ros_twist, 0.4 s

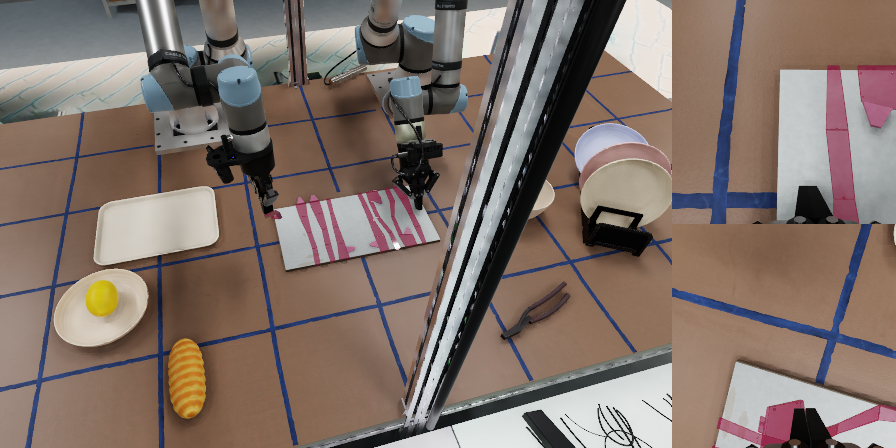R 566 -209 141, 13 4 -99, -96 -26 -14, 2. L 542 184 24, 58 0 -82, 1 -100 1, 0. Camera 1324 -241 918, -65 16 -75, 25 97 0

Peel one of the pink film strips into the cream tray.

right_twist: {linear: {x: -0.087, y: -0.276, z: 0.007}, angular: {x: 0.00, y: 0.00, z: 0.00}}
right_gripper: {position: 0.000}
left_twist: {linear: {x: 0.000, y: 0.000, z: 0.000}, angular: {x: 0.00, y: 0.00, z: 0.00}}
left_gripper: {position: 0.001}
